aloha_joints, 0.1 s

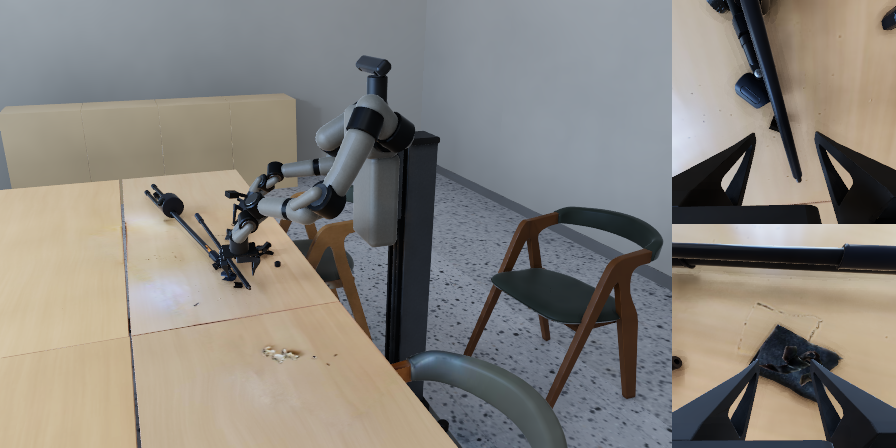R joints 36 54 41 -105 21 34 -48, 372 -524 52, 55 14 -82, 26 -97 1, 62. L joints -34 11 -67 -87 -19 53 -55, 445 -78 53, -2 -22 -98, -100 8 0, 73. Torso joints 690. Base. Camera 705 1616 832, -30 -89 -34, -95 32 0
[-0.591, 0.190, -1.172, -1.516, -0.325, 0.919, -0.957, 0.81, 0.635, 0.935, 0.720, -1.824, 0.358, 0.585, -0.838, 0.68, 0.690, 0.000, 0.000, 0.000]

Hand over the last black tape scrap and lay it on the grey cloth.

[-0.562, 0.178, -1.172, -1.486, -0.335, 0.902, -0.938, 0.82, 0.614, 0.935, 0.696, -1.800, 0.353, 0.570, -0.833, 0.65, 0.690, 0.000, 0.000, 0.000]
